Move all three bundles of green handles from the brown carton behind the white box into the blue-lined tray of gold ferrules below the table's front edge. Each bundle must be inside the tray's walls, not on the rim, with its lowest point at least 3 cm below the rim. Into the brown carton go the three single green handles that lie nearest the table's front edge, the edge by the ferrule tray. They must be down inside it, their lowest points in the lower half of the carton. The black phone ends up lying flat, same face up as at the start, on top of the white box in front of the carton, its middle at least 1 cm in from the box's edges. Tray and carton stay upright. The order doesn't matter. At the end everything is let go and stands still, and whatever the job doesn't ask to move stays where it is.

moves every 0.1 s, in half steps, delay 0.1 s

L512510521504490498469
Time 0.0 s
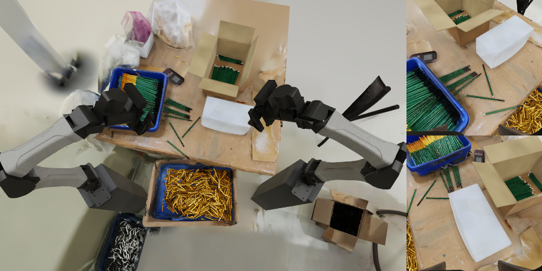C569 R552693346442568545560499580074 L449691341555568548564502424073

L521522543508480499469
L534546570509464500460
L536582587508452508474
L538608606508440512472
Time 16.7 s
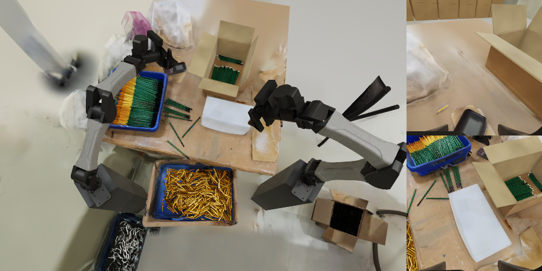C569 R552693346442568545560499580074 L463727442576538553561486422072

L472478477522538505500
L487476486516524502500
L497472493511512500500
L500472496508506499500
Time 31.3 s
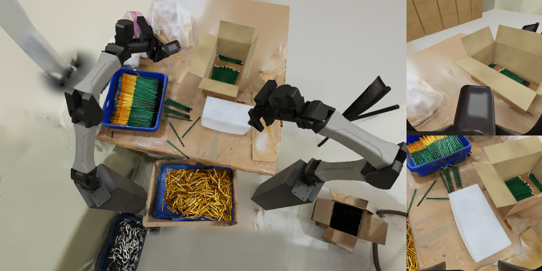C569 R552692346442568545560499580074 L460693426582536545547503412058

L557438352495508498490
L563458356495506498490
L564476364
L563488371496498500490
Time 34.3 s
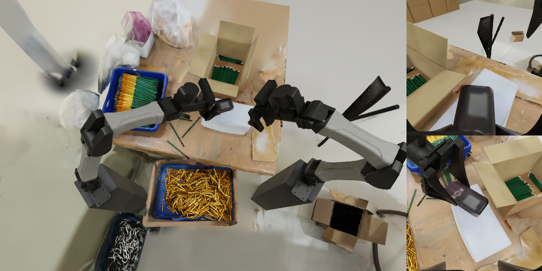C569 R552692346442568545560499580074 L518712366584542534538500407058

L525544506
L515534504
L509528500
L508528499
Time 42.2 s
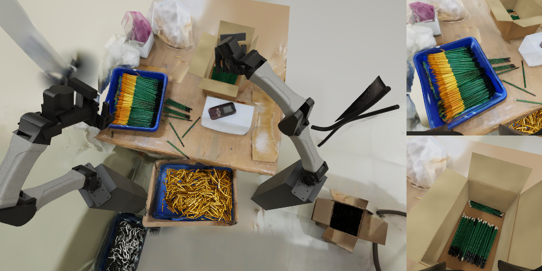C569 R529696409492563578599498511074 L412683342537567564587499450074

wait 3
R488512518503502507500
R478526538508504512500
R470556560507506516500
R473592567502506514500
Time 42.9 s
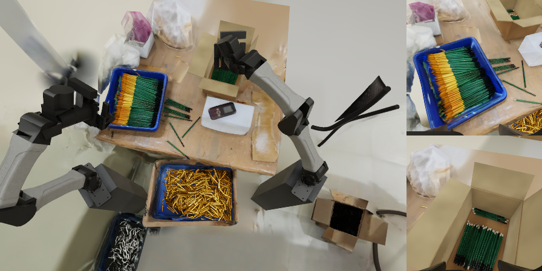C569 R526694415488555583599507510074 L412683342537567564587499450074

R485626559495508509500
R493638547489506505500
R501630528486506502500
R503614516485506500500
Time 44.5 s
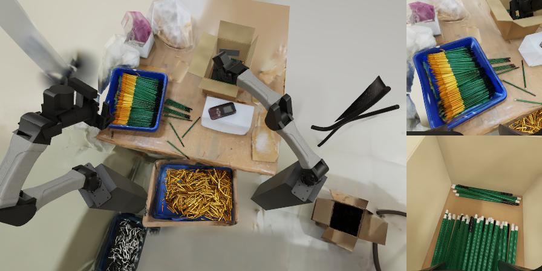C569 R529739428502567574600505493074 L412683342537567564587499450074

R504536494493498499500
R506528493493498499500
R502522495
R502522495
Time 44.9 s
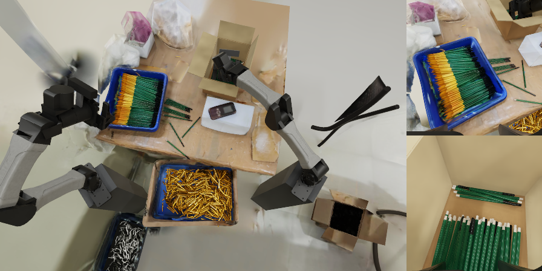C569 R530741428502568573600504493074 L412683342537567564587499450074

R499520494
R499520494
R501520493
R502518495
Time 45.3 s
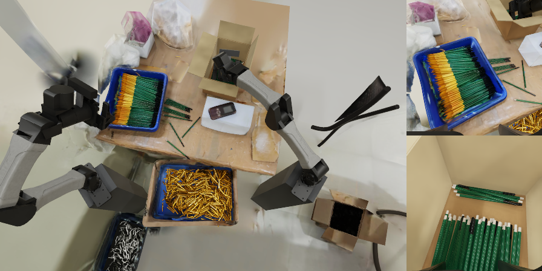C569 R530742427501569573600504494074 L412683342537567564587499450074

R503510497
R501506497
R501506497
R501506497
R501506497
R501506497
R501506497
R504506498
R504506498
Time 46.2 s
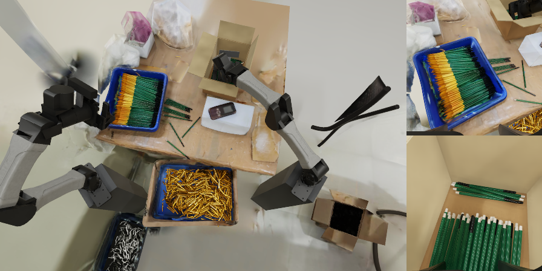C569 R530742427502569573600504494074 L412683342537567564587499450074

R503506497
R504506498
R504506498
R501506497499500498460
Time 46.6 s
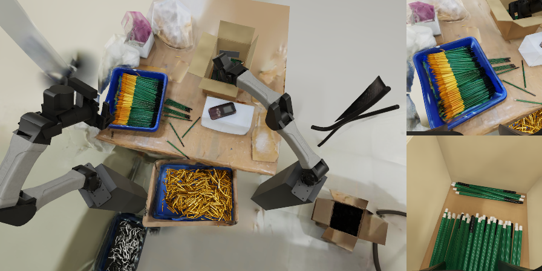C569 R530742427502569573600504494074 L412683342537567564587499450074

R504506498499500498460
R496504495498500501460
R496504495498500501460
R497504497498500501460
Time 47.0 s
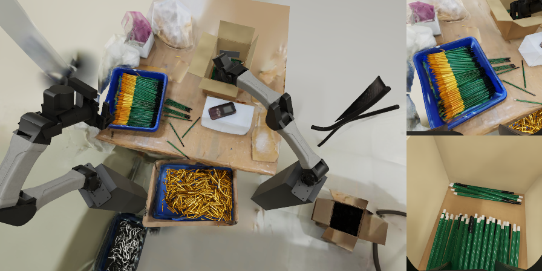C569 R531743428503568573600503493058 L412683342537567564587499450074

R497504497498500501460
R494488496502498504490
R493472494502498505490
R492454492505498506490
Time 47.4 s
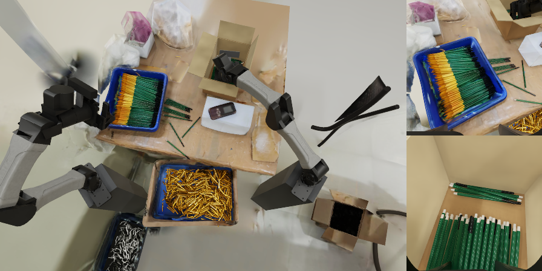C569 R531742428502568573600504493058 L412683342537567564587499450074

R488436492508498508490
R486414493512496508490
R485390500517496510490
R482364508523494512490
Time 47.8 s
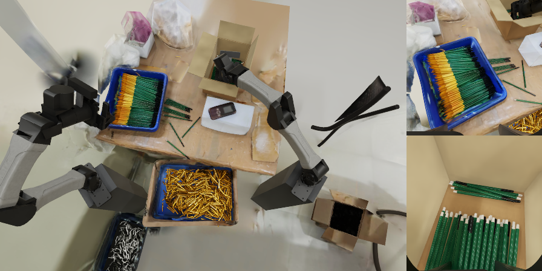C569 R531742426501569572600504494058 L412683342537567564587499450074

R478338514527492512490
R476312515532492514490
R474290516537490514490
R474270505540488515490
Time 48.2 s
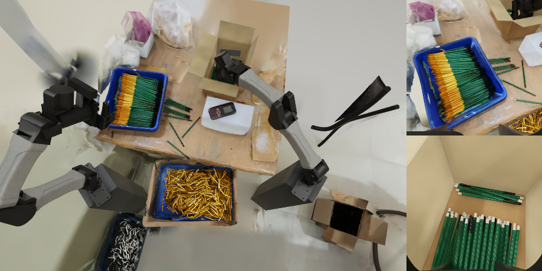C569 R529736427497568573600507497058 L412683342537567564587499450074

R471260493540486515490
R470262467537484514490
R471274445534482511490
R473302416528480509490
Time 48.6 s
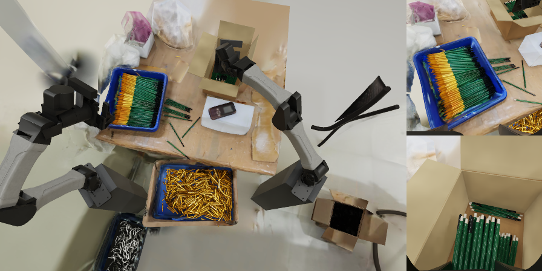C569 R525715423489561579599511505058 L412683342537567564587499450074

R473328396525480506490
R471362375519480504490
R465384362517480503490
R460408351515480504490
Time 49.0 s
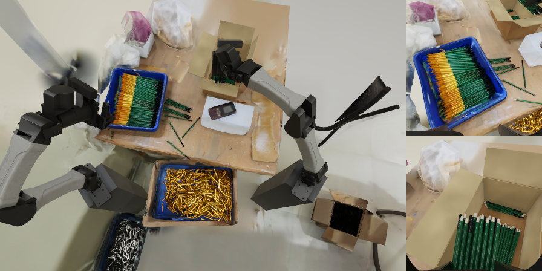C569 R520703407480558579598512517058 L412683342537567564587499450074

R457422349515482504490
R457438349516486506490
R455446356515490509490
R457458359513492510490
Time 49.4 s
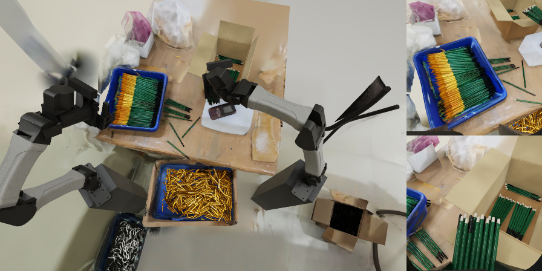C569 R509704376469561573594508533058 L412683342537567564587499450074

R455464365513494510490
R455472369512496512490
R452474373513496514490
R449482376511496515490
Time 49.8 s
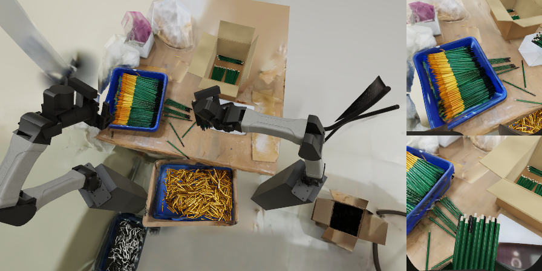C569 R501711354464563569591506542058 L412683342537567564587499450074

R446490379510496513490
R443508381509496511490
R439534383508496508490
R436552386504496505490
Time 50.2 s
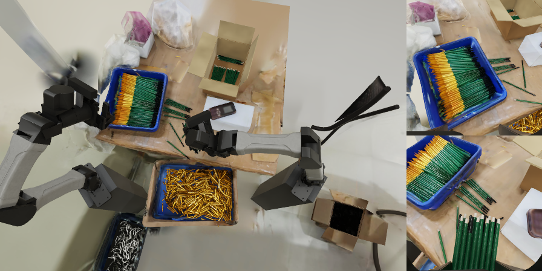C569 R492719328458563565586506550058 L412683342537567564587499450074

R431548389504496509490
R422538393504496514490
R418530394505496515490
R417536403505494515490
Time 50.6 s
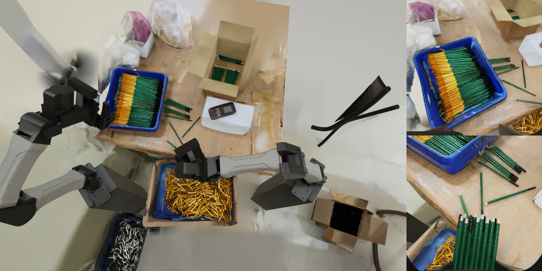C569 R483737307456567560583503556058 L412683342537567564587499450074

R423548410503494512490
R430554426503494512490
R433556438503496512490
R435558448501496513490
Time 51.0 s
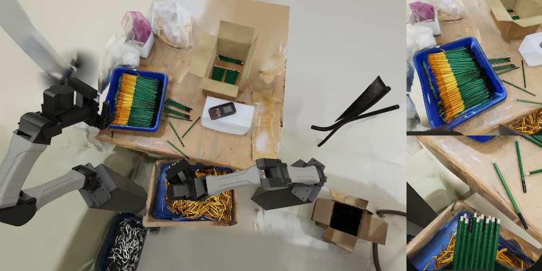C569 R476755293455569556579502561057 L412683342537567564587499450074

R432558451499494513490
R440556459500496515490
R445554465500496515490
R454546475502498514490
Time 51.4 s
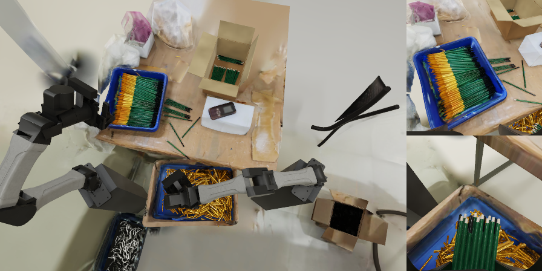C569 R472774288455571554578502563057 L412683342537567564587499450074

R459538481502498514490
R461524487503500516490
R461516491503500516490
R463510495503500516490
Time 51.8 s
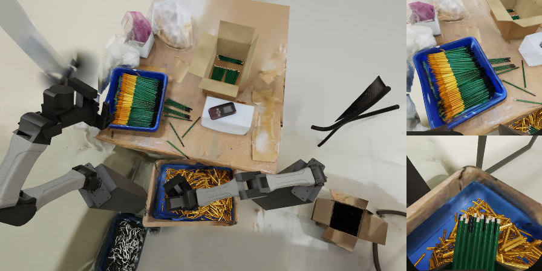C569 R472788287455572553577501563057 L412683342537567564587499450074

R463510497503500516490
R468510501504502514490
R469510505506502513490
R470504507506502513490
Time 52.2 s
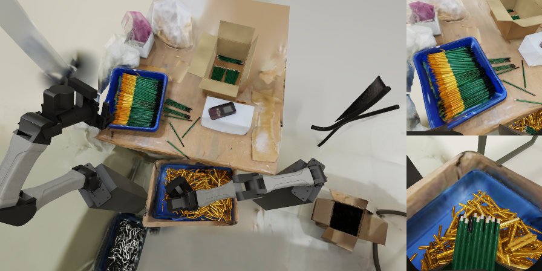C569 R472797287455572553577501564057 L412683342537567564587499450074

R469496509506504513490
R473492508505502511490
R479490507506502508490
R484492507505502506490
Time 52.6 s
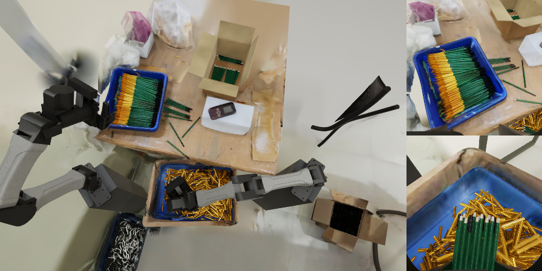C569 R470798287454571553577503563057 L412683342537567564587499450074

R482490508506502508490
R484490509505502506490
R486490508505502506490
R486490508505502506490
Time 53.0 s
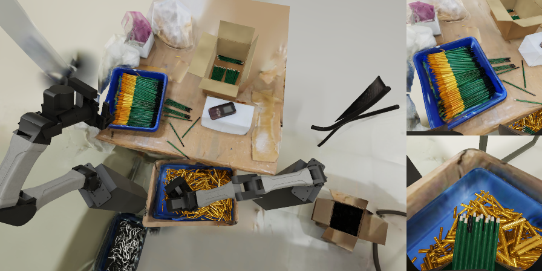C569 R470798287453570553577503563057 L412683342537567564587499450074

R490492507504502505490
R492492506
R494492505
R497492503
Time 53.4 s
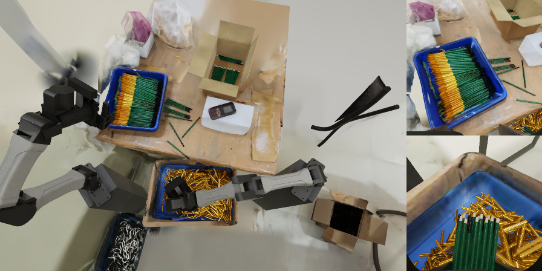C569 R469798287452569554578504563057 L412683342537567564587499450074

R497492503
R497494503
R496494502
R498494501
R498494501
R498494501
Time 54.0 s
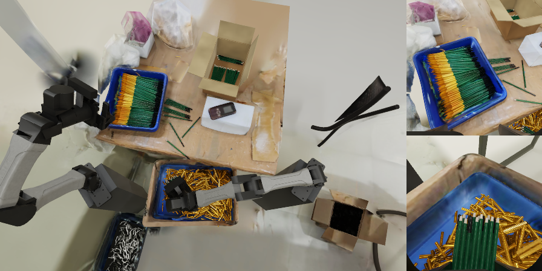C569 R469798288453569555578504562057 L412683342537567564587499450074

R499494498
R498496496
R498496496
R498496496
R499496498
R498496496
R498496496500500500514
R499496498500500500514
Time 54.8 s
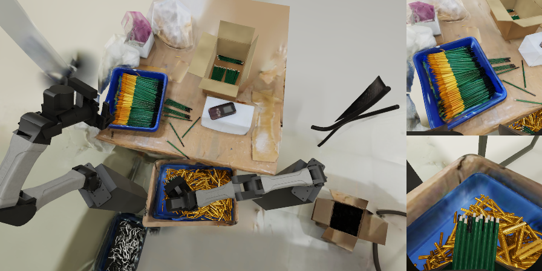C569 R469797288453569555578504562057 L412683342537567564587499450074

R497496497498500501513
R497496497
R497496497
R498498496
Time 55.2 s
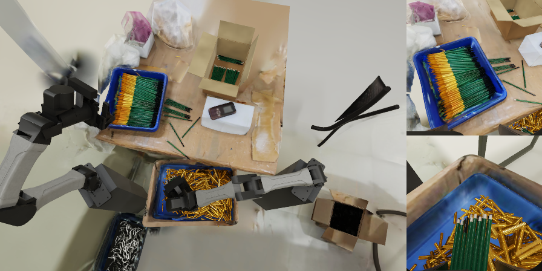C569 R469797288453568555578504562068 L412683342537567564587499450074

R498498496
hold
R489480496498500505500
R482462495499498507500
R473436493497498512500
R461412491497500517500
R452370491496500519500
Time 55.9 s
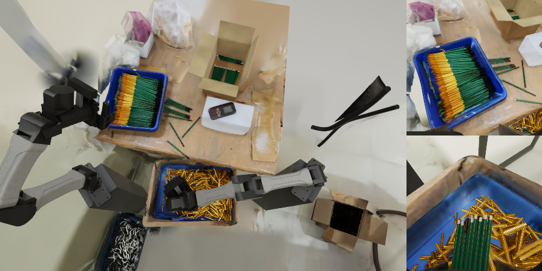C569 R468796288452568555578505562068 L412683342537567564587499450074

R447338489495500524500
R460320498496500521500
R478316510498502516500
R514328537501506506500
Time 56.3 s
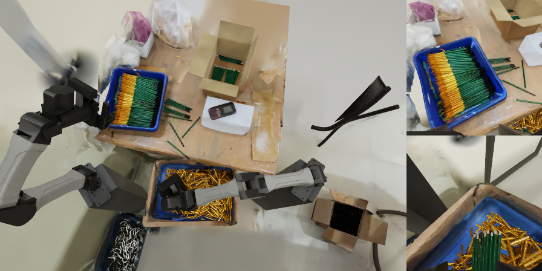C569 R461773287445564554577513562068 L412683342537567564587499450074

R541346563503510501500
R561362589503514497500
R570366603505516496500
R574368607505518496500
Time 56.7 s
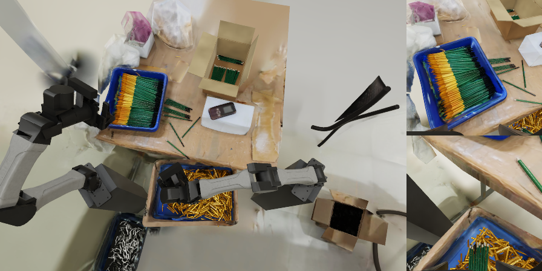C569 R466753295448564557580513558068 L412683342537567564587499450074

R576368606507518497500
R576370606508516499500
R579376609507516497500
R584386614506516495500
